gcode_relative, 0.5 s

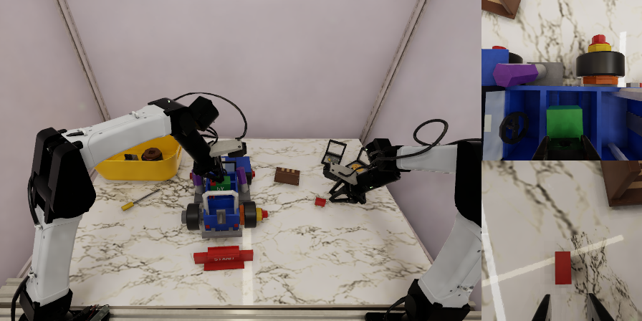R 355 -307 61, 20 61 -77, 95 -30 1, 28. L 346 57 157, 5 -46 -89, -100 -9 -1, 26. Camera -161 -1 647, 76 0 -65, 0 -100 1

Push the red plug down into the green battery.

T1 G91 G1 X0.0 Y0.0 Z0.0 A0.0 B0.2 C0.0 S28.3
T2 G91 G1 X0.3 Y0.3 Z-2.4 A-0.1 B0.2 C-0.1 S0.0
